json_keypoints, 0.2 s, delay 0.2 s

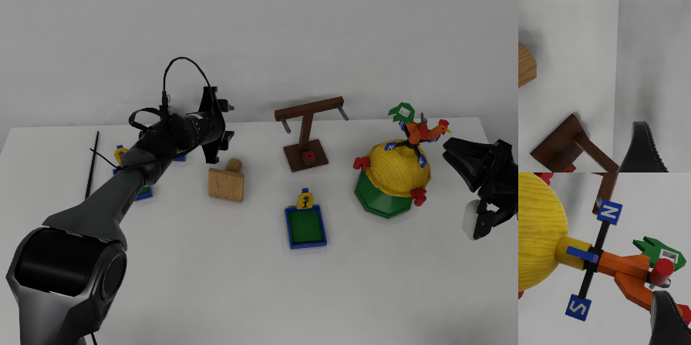R 357 -258 265, 81 53 -24, 6 34 94, 22. L 525 110 151, 66 -39 -65, 69 -4 72, 45. Camera 18 67 782, 52 -2 -86, -4 -100 0
{"right": {"points": [259.9, -322.4, 293.6, 355.9, -265.5, 244.9, 358.4, -251.4, 284.2]}, "left": {"points": [446.2, 157.0, 228.4, 547.4, 109.1, 174.4, 502.8, 111.4, 127.5]}}

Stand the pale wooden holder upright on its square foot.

{"right": {"points": [259.9, -322.3, 293.6, 355.9, -265.5, 244.8, 358.4, -251.3, 284.2]}, "left": {"points": [450.5, 128.9, 210.9, 523.4, 61.8, 135.6, 491.7, 103.7, 96.3]}}
